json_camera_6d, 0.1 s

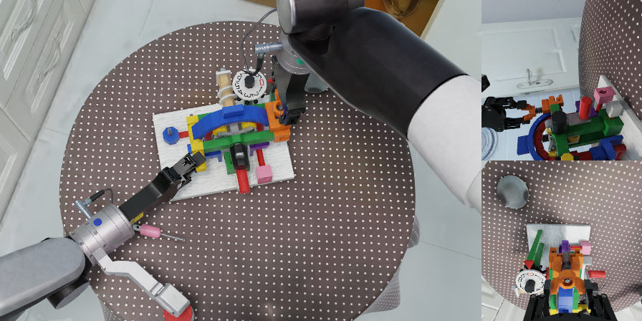R 60 -85 958, -9 34 94, 22 92 -32, 43. L -68 5 1004, 74 -58 34, -16 34 93, 16. Camera 1075, 0 -32 -95
{"right": {"position": [0.060, -0.085, 0.958], "rotation": [0.971, -0.179, 0.156, 0.221, 0.923, -0.316], "gripper": 0.043}, "left": {"position": [-0.068, 0.005, 1.004], "rotation": [0.652, 0.741, -0.161, -0.157, 0.339, 0.928], "gripper": 0.016}}

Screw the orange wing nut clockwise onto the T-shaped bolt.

{"right": {"position": [0.059, -0.085, 0.960], "rotation": [0.970, -0.185, 0.157, 0.227, 0.922, -0.315], "gripper": 0.000}, "left": {"position": [-0.066, 0.006, 1.004], "rotation": [0.650, 0.742, -0.162, -0.156, 0.340, 0.927], "gripper": 0.000}}
